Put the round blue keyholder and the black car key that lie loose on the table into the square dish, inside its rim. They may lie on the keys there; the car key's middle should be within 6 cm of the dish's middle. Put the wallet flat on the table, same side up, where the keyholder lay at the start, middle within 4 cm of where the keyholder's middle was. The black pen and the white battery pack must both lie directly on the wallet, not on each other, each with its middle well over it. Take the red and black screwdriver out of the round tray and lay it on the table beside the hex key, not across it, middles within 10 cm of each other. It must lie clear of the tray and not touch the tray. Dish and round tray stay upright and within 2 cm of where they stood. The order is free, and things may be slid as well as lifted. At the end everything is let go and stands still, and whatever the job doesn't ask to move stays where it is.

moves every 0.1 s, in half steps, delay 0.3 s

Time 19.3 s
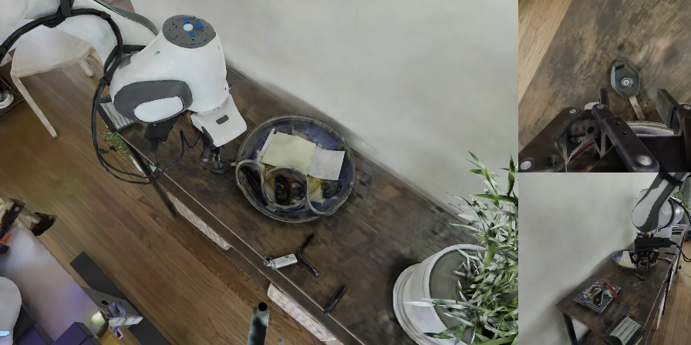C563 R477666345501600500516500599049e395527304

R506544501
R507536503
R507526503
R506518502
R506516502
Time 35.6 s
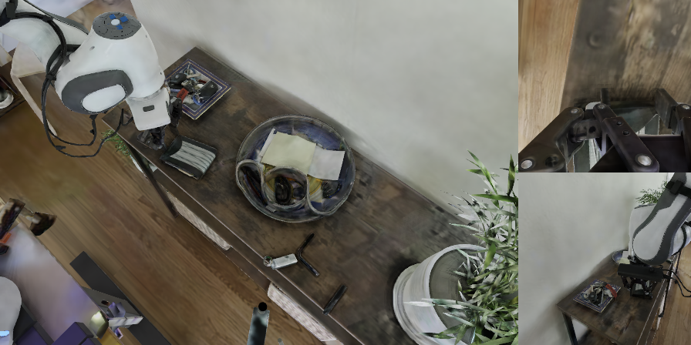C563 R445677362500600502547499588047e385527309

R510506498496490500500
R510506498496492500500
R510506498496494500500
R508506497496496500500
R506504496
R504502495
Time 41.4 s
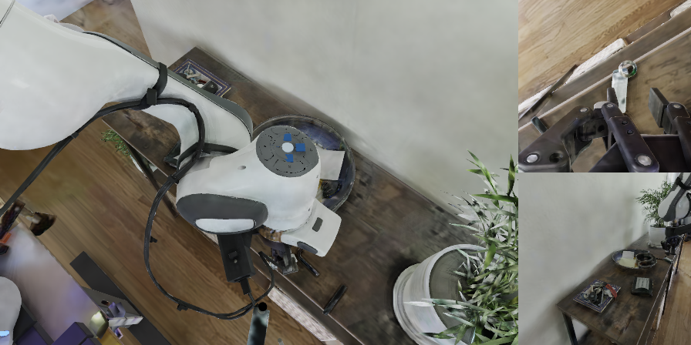C563 R510665289501600491472509596035e413530290

R522518499
R518516504
R517514507
R512512512
R511510514507500499500
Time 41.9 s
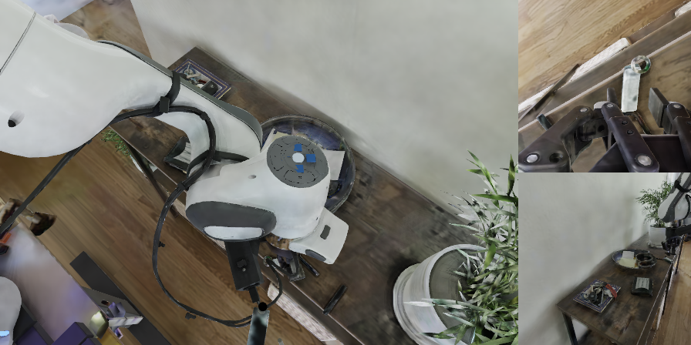C563 R512666287501600491471509595035e415532291

R510508513507500499500
R510508513
R509508508
R507506505
R506504502
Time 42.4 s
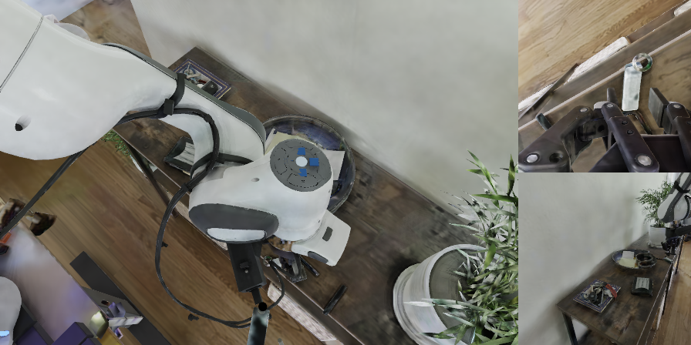C563 R513667287501600492471508595035e416533291

R504502502
hold
hold
hold
hold
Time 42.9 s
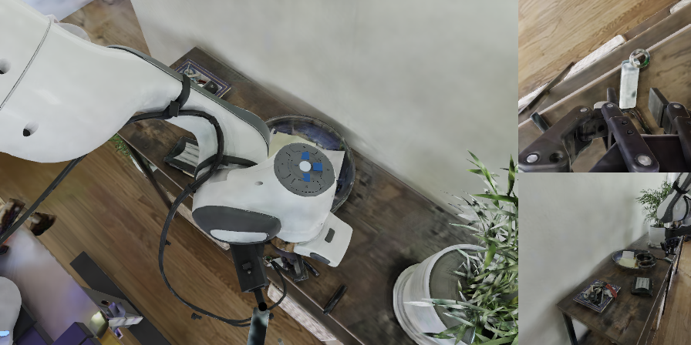C563 R514668288501600494471506596035e417534290

R500516500
R500530500
R497540501
R498542499
R501536498
R501528498
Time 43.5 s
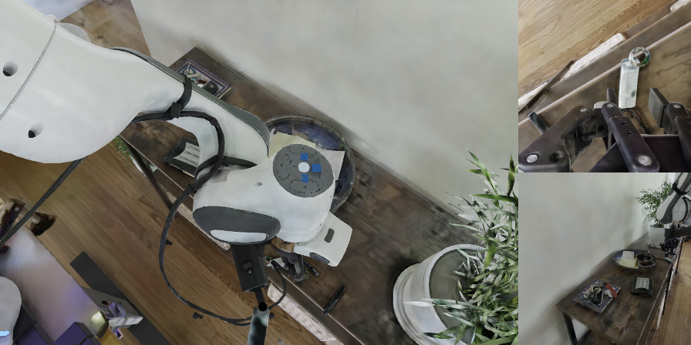C563 R514670288502600494471506596035e418535291

R503522499
R504512500
R504512500
R504514502
R502514501
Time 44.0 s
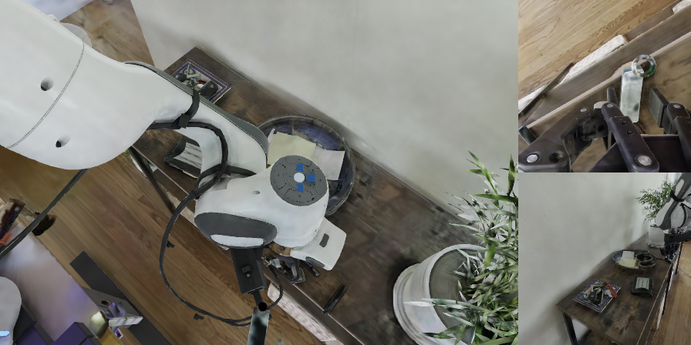C563 R513676288501600494471506596035e421538292

R502512501
R503506499
R504502500
hold
hold
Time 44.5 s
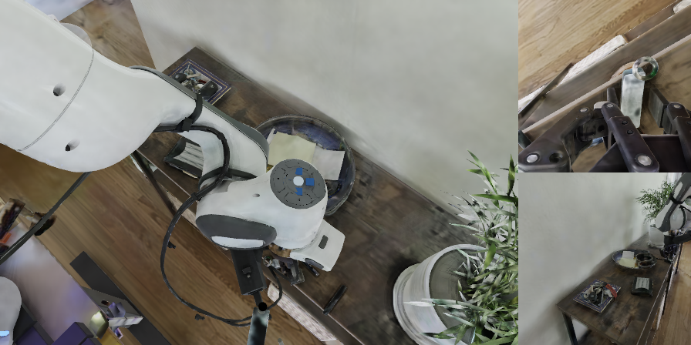C563 R513678288501600494471506596035e422539292

hold
hold
hold
R500500500498500499465
R500500500498500499465
R500500500498500499467
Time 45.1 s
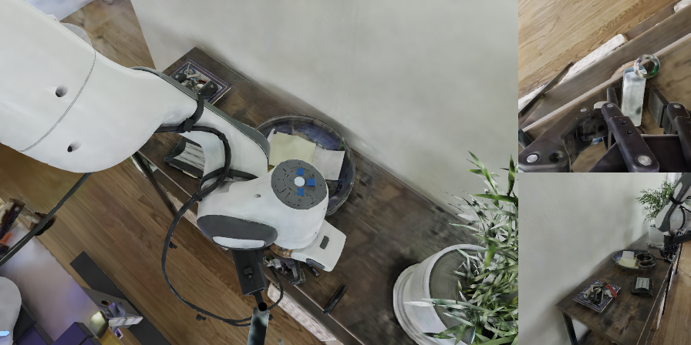C563 R514678288502600494471506596035e422539292

R497500501498500499477
R497500501498500499481
R497500501498500499481
R498500499498500499481
hold
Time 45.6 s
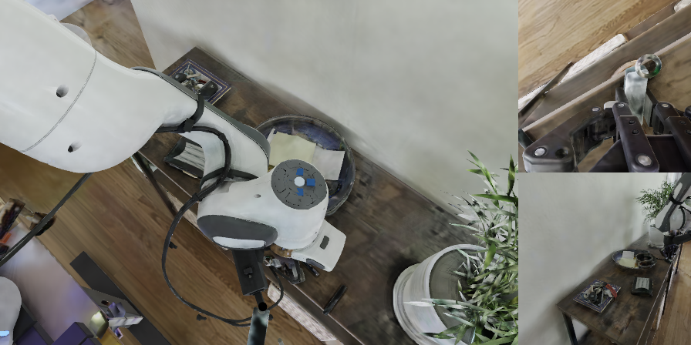C563 R514678288502600494471507596019e422539292

R497500497
R497500497
R497500497
R494474499
R491450500
R475418517499492502490
R455390537501484503490
R431400557502478505490
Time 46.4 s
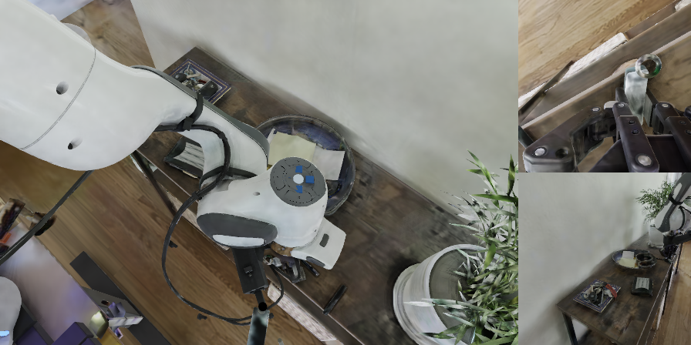C563 R515678288503600493471508595019e421539293

R416418568504476506490
R407444569504476506490
R406464566504476506490
R409476565502476505490
R415482566503476503490
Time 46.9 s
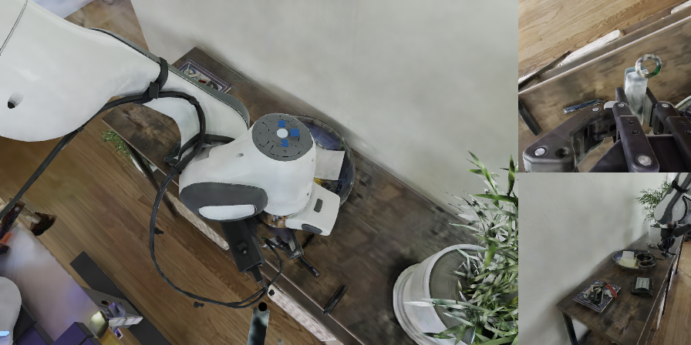C563 R510665297505600492458509590019e413531292

R420484568504476502490
R424484569502474501490
R425482568502474501490
R426482570502474501490
R426482570504476500490
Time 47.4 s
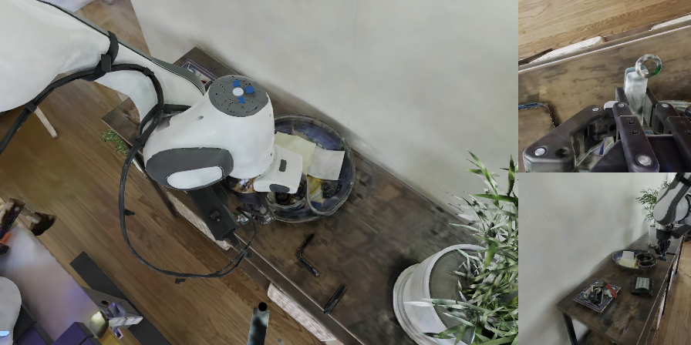C563 R496664311504600493444508582019e405526292

R427482568504476500490
R427482568504476500490
R427482567503474499490
R429482567503474499490
R429482567502474501490
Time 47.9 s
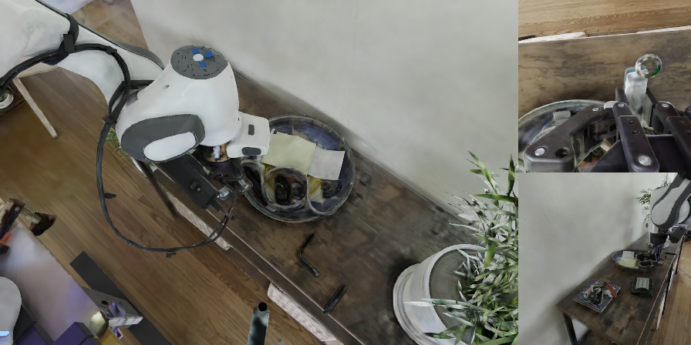C563 R484664325505600494430508571019e399523292

R429482567502476501490
R432482566502476501490
R432488566503476499490
R436494562503476499490
R442498553503478499490
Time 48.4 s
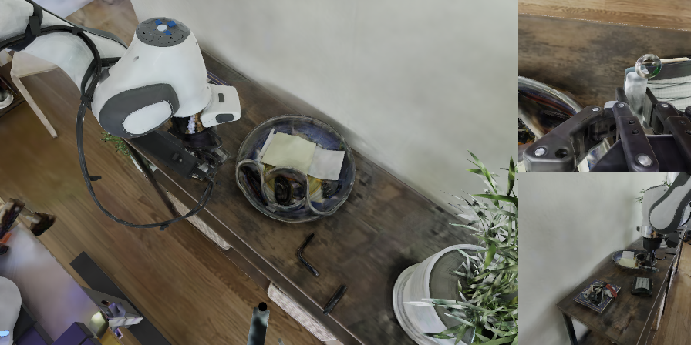C563 R471664339505600495418507557019e395522293

R458498536502484501490
R473506523500490500490
R483514514500494500490
R489520510
R492524509501496498490
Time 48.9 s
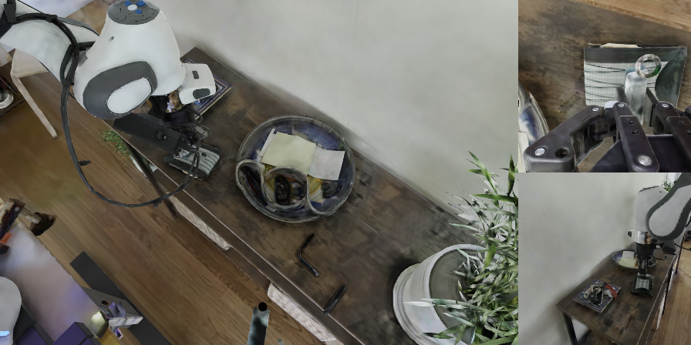C563 R460665351506600496411507545019e392522296

R494520508
R495518507
R498516506
R498516504
R498516504
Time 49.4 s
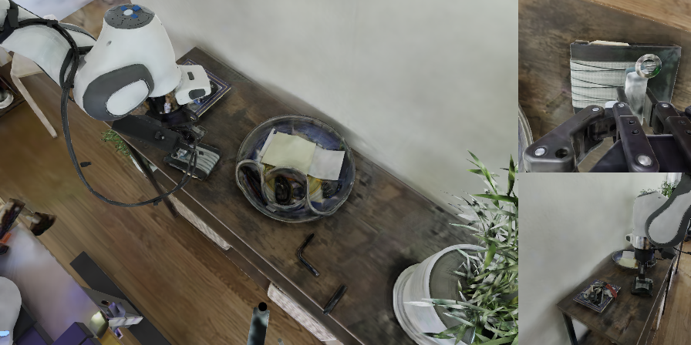C563 R458669353507600496410508543019e393523298

R498512504
R498506504
R500502504
R500500504
R500500504
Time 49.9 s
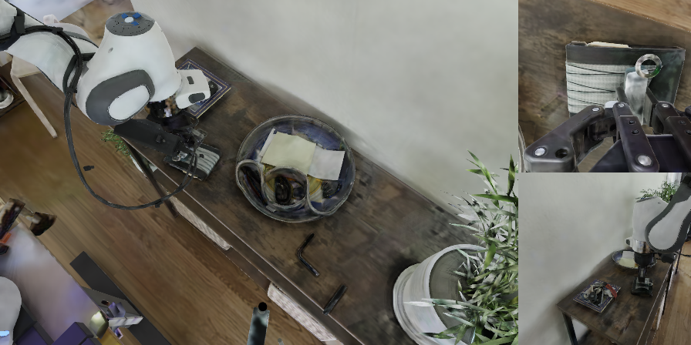C563 R458672353507600496410508542019e394524300

hold
hold
hold
hold
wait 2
R499500502499498502514
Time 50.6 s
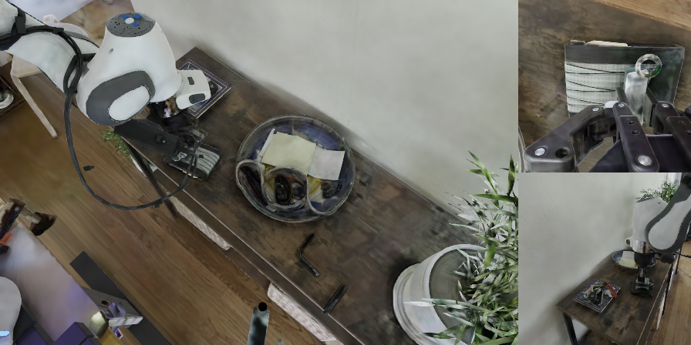C563 R458672353507600497410508543019e394525300

R499500502499498502511
R500500500499498502511
hold
R503498497
R503498497
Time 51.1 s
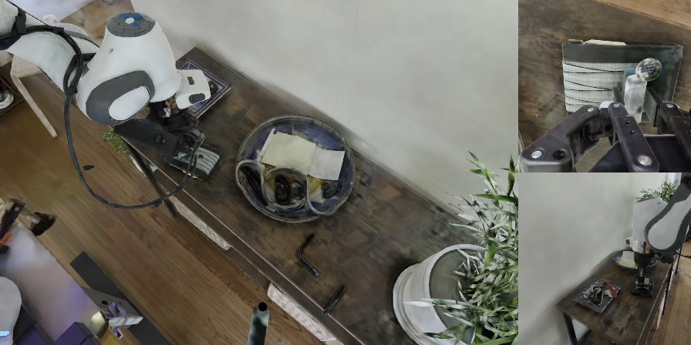C563 R458672353506600497410507543028e394525300

hold
hold
hold
hold
hold
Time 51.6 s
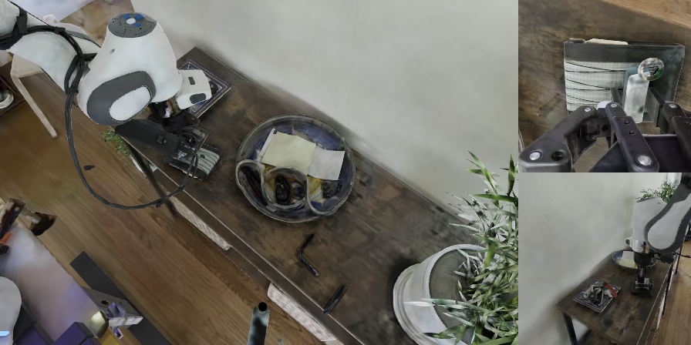C563 R458672353506600497410507542030e394525300

R502472496
R506446496
R523428486508496497530
R540414474516490494530
R547428462526482490528
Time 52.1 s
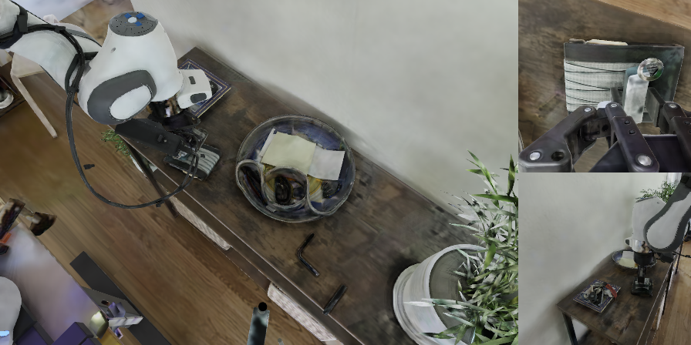C563 R458671353506600496410507542030e394524299

R549446453533476488518
R547466453541472485509
R540480458539474484500
R529488464529480484500
R530490467527480483500
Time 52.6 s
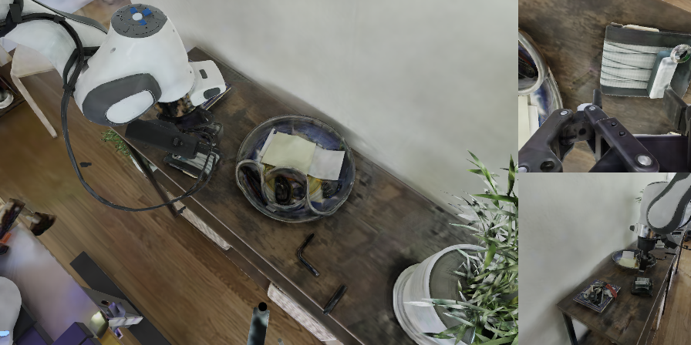C563 R468661351508599510406504535060e394521291

R520488474520484485500
R527490473522482484500
R525490472517486486500
R540494467522482484500
R550496465528480481500
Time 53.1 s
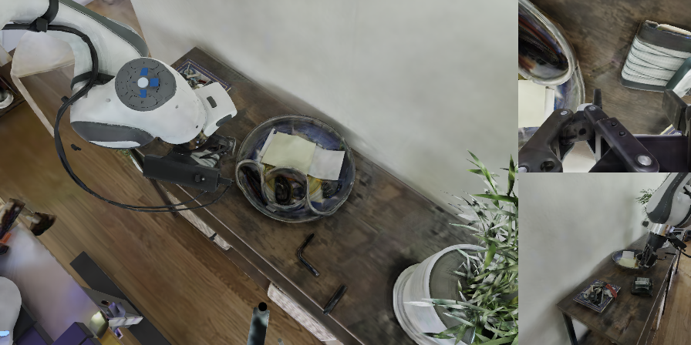C563 R474660346510594532403503524060e397520286

R542500474523482486500
R542510474523482488500
R538518477522482490500
R532522481522484490500
R527522483515488491500
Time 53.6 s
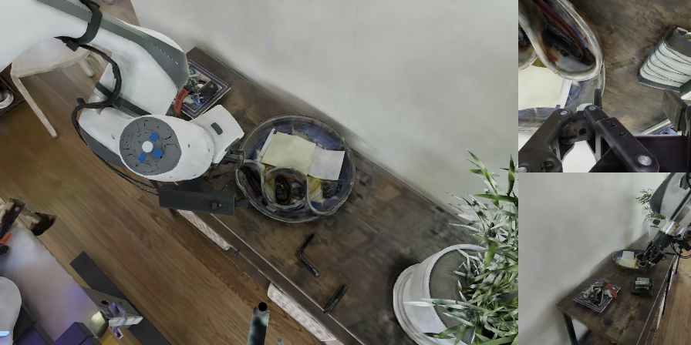C563 R480659342513587548401507514060e401520282

R519526486509492495500
R511526490503494497500
R505526493
R504528491
R503528488500500500500
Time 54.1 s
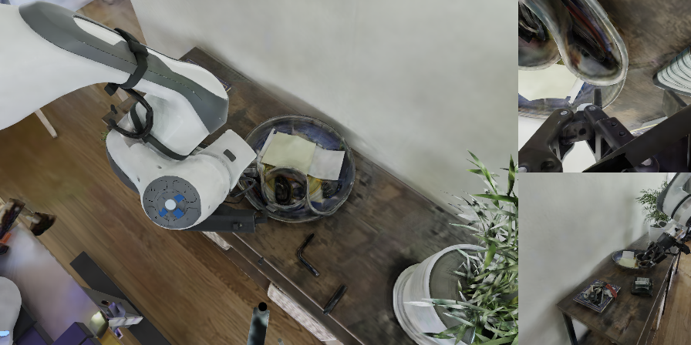C563 R486661339513579560401511506060e407523280

R503528488
R502522486
R501516487
R501512487
R498508488
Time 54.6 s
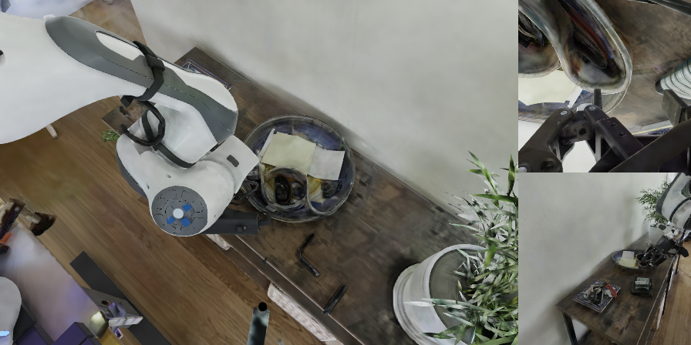C563 R487664340512578562401512505060e410525280

R498508488
R497508488
R497508488
R496506489
R497504492
R496502494
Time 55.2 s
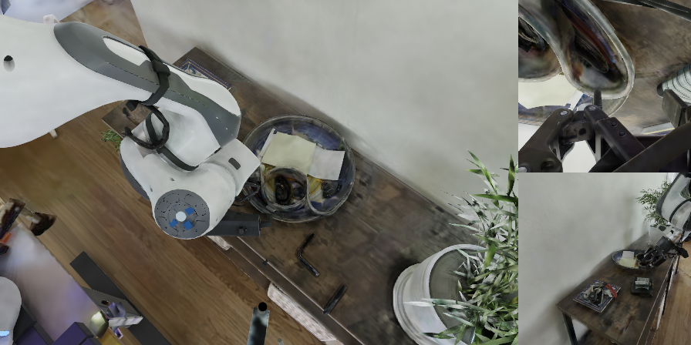C563 R487666339512578562401512505060e411525280

R495500496
R497500497
R497500497
hold
hold
hold
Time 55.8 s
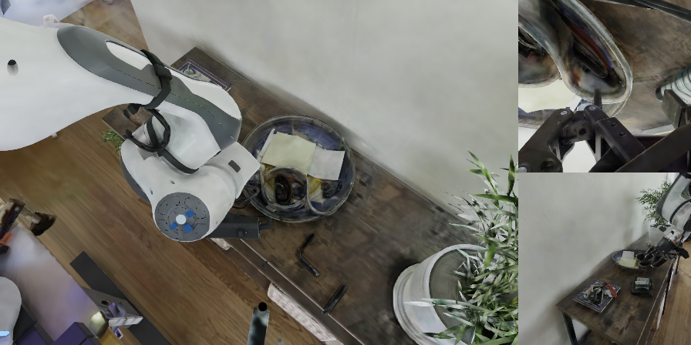C563 R487666338512578561401511505060e412526280

hold
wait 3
R497510507501498498500
R494522513
R494530515
R494536515
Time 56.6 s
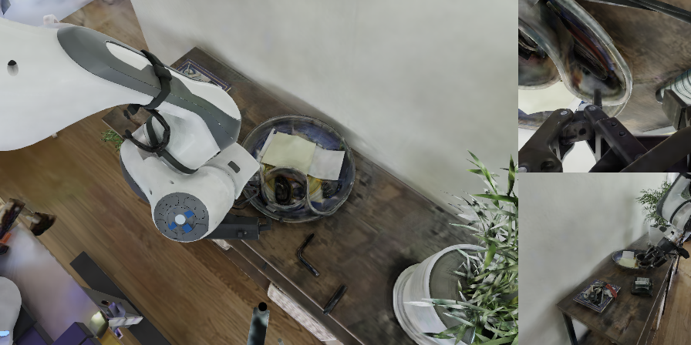C563 R487667338512578561401512505060e412526280

R496538514
R501536513
R505532513
R510526513
R514526513
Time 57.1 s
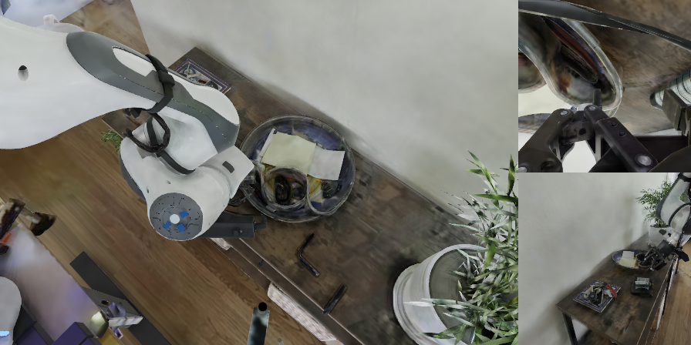C563 R484670340512578561401512505060e413527281

R514528513
R515526511
R513524510
R511522509
R511520509
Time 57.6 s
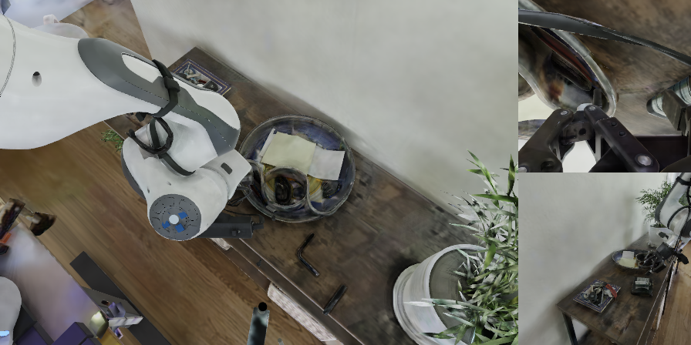C563 R484672340512578561401512504060e414528282

R509520508
R509520508
R508518508
R505516504
R501512503
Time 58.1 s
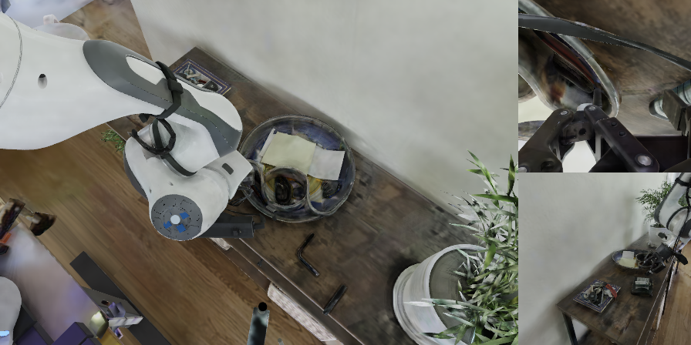C563 R484673341513578561401513505060e415529283

R497508501
R496506500
R496504500
R494504499
R496504500
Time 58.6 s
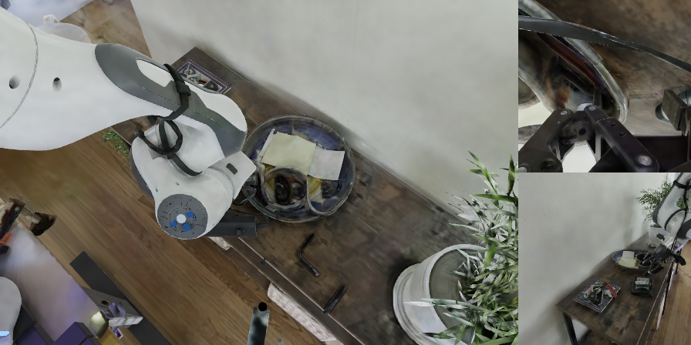C563 R486675341513578561401513505060e417530283

R496504500
R496504500
R496504500
R496504500
R496504500
R501506492
R507506483
R507506483
R510508476
R513508471
R514510467
R514508463
R514508463
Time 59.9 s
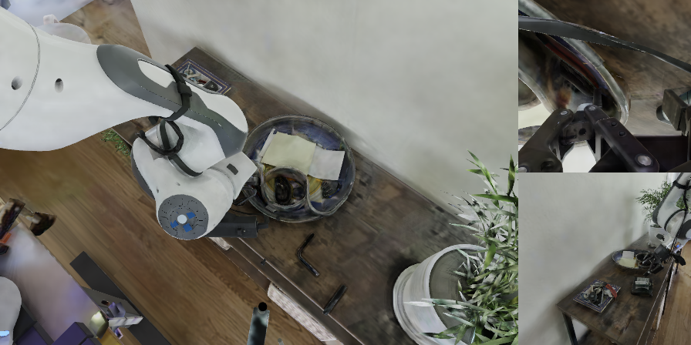C563 R486675341513578561401513505060e417531283

R515506461
R515506461
R514506463
R513506464
R513506466
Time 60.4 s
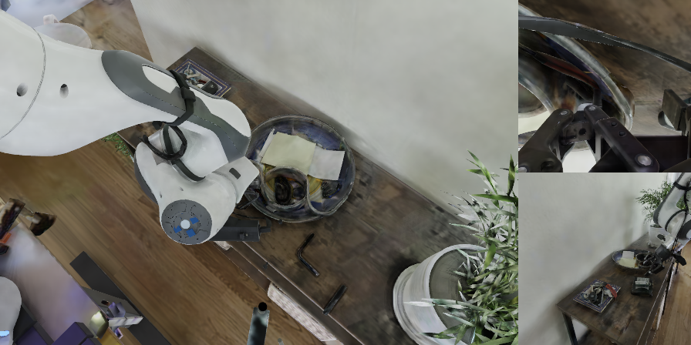C563 R487676340513578561401513505060e418531283

R512506468
R511504470
R511504470
R511504470
R511504470
R511504470
R511504470
R510504472
R510504472
R510504472
R510504472
R510504472
R510504472
R515506465
R519506456
R518506458
R523506453
R523506451
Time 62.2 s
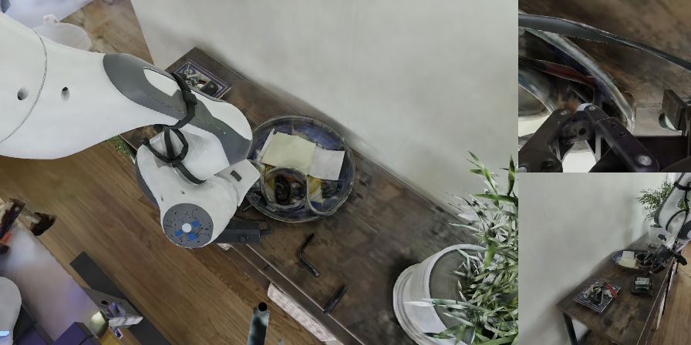C563 R488676338513578561401513505060e418531283

R524508449
R525506448
R526506446
R526506446
R523506451
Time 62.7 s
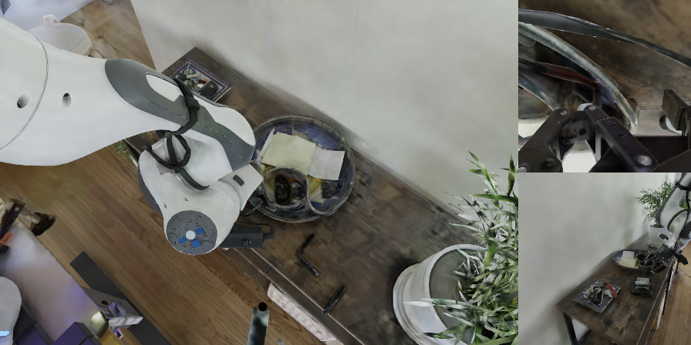C563 R489676336512578562401513504060e418531282

R520506459
R516504468
R515504471
R513504475
R507502483
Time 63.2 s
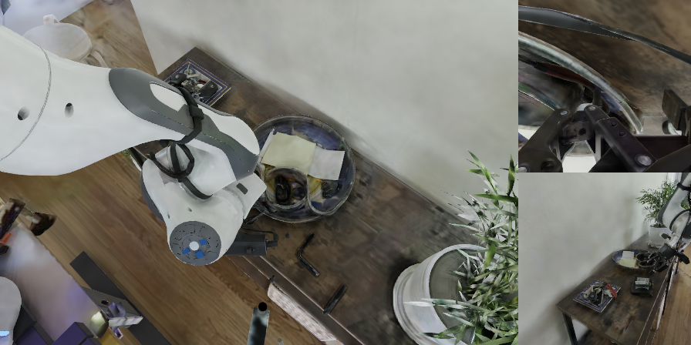C563 R490676333512578561401513504060e419531281

R505502489
R503504493
R502504494
R502504494
R502504494
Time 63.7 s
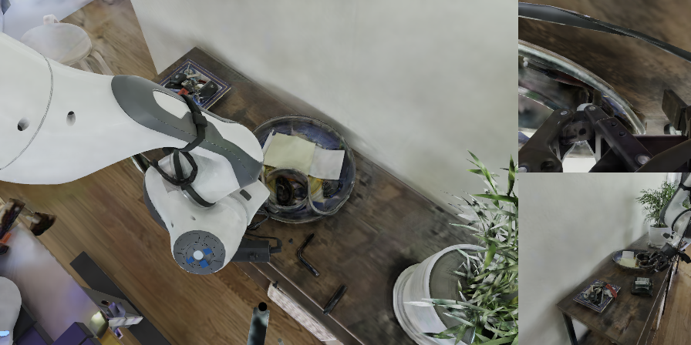C563 R492676330512578562401513504060e419531280

R502504494
R502504494
R502504494
R502504494
R502504494
R502504494
R496482505
R487460514
R488432512491496500500
R488402512484494502500
R499392502474488500500
R507388494466484498500
R515406480460482496500
R525422472459482495500
R531442468459482495476
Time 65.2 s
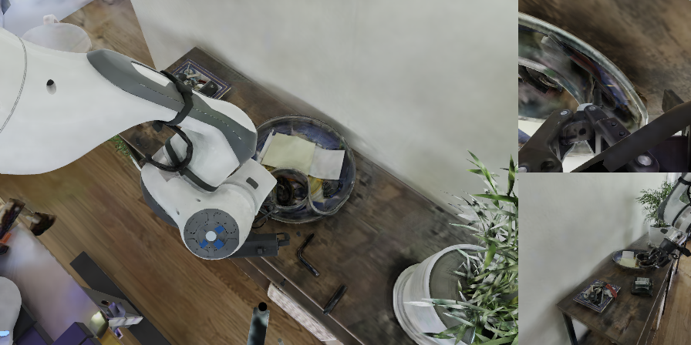C563 R493671328507584554401510496060e416529280

R536454468460482498476
R539462471461482499478
R539468476462482501489
R529472493474488500500
R527480499478490501500
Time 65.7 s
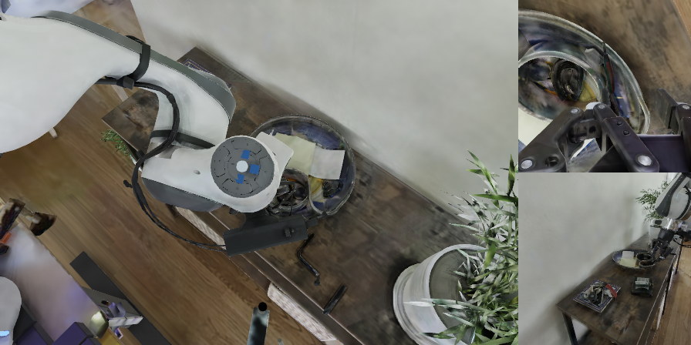C563 R499664318502596527403508478042e411526281

R523482501478490501500
R523482501480492502500
R521480507483494499500
R518482514491498500500
R512484518
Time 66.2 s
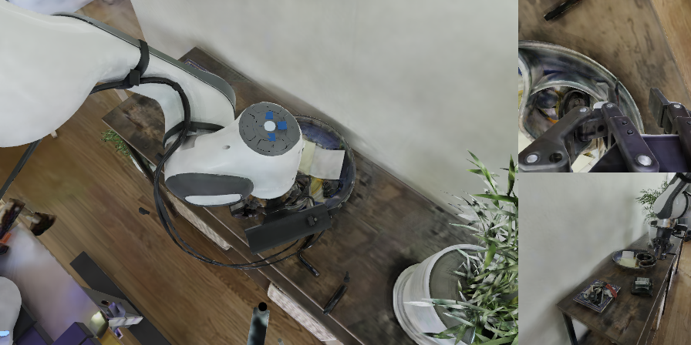C563 R504664310500600507406503466036e413528284

R509486519498502499500
R507486518
R506486520500502500500
R507484525
R506478527
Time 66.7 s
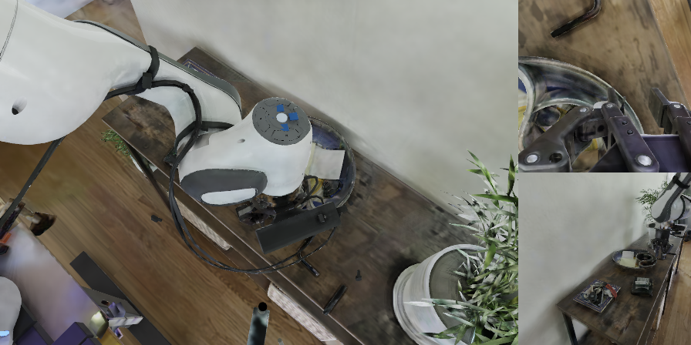C563 R507667307500600500407500463036e415530287

R505474528
R503470528
R503468528
R501468527
R498470525
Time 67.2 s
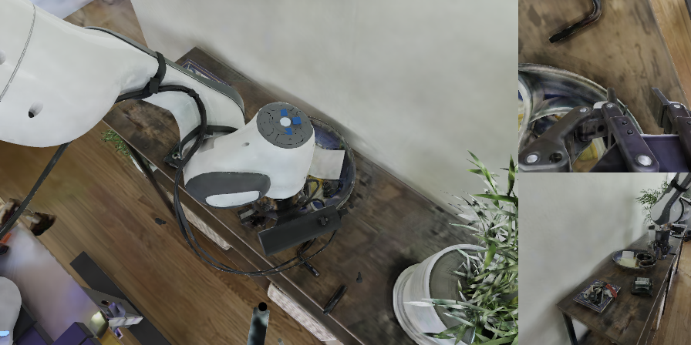C563 R507669307499600499407499463036e416532288

R494476519
R491482511
R492490503
R494496499
R494502498
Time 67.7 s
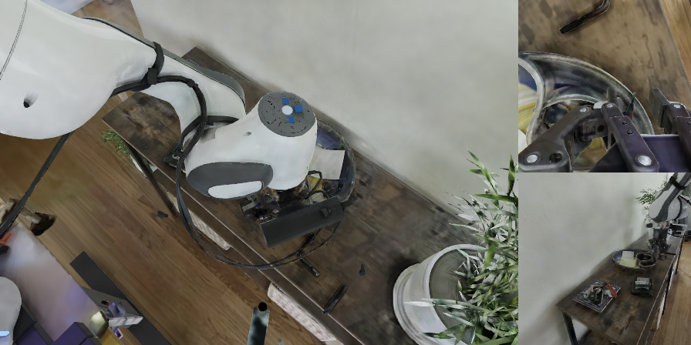C563 R508666310500600499407500464036e416531288

R494504498
R494504498
R496502498
hold
hold
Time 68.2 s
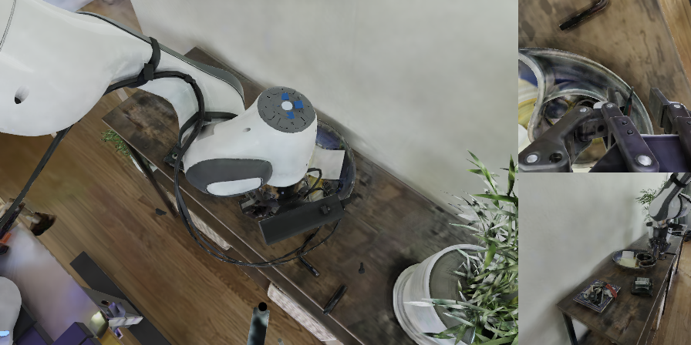C563 R508665310500600500407500464036e415531288

hold
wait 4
R501510498501500498480
R500516500501502498480
R498520499501502498482
R500522500501502498493
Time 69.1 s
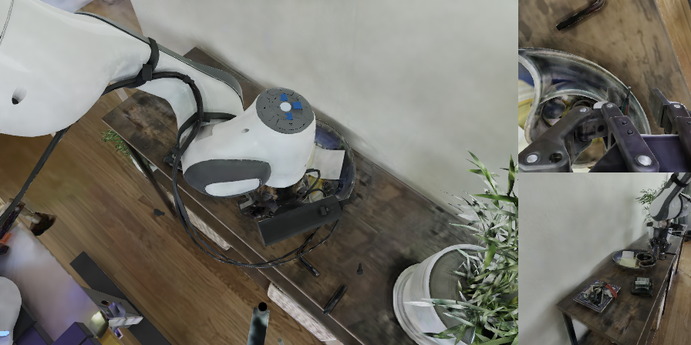C563 R507665310499600500407499464035e415530287

R504524502501504498500
R506524502
R507524503
R509526504
R509524504
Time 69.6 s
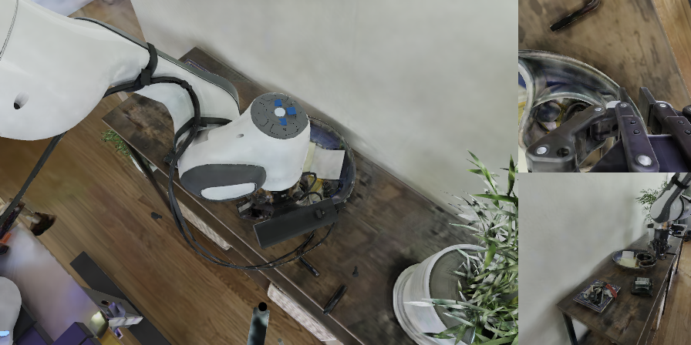C563 R506667310500600500407500465016e415530287

R511520505
R511518505
R511516505
R511514505
R511514505
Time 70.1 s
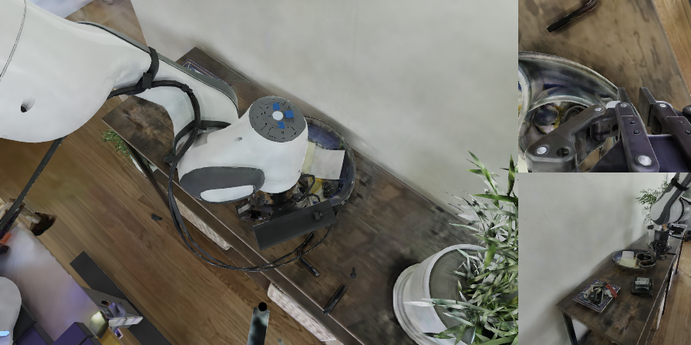C563 R506668309500600500406500465016e415531288

R509514504
R509510504
R509504504
R507500503
R506498502
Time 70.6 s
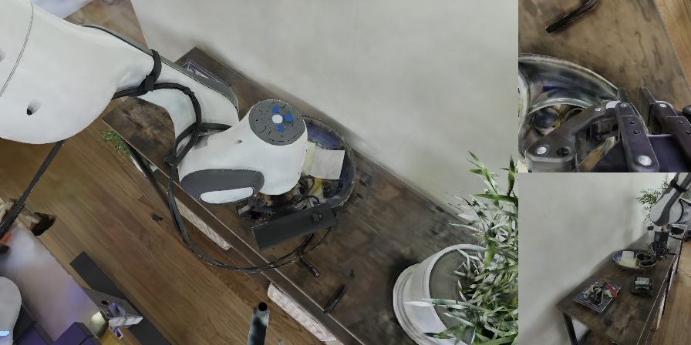C563 R506670310500600500406500466016e416532288

hold
hold
hold
hold
hold
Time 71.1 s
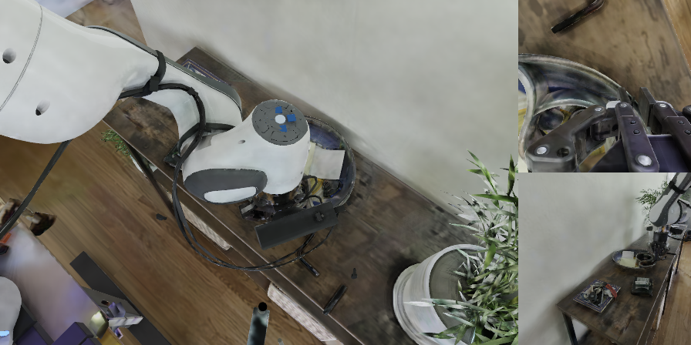C563 R507670310501600500406501466016e417533289

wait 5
R496498498499500502484
R496498498499500502484
R498498499499500502486
hold
hold
hold
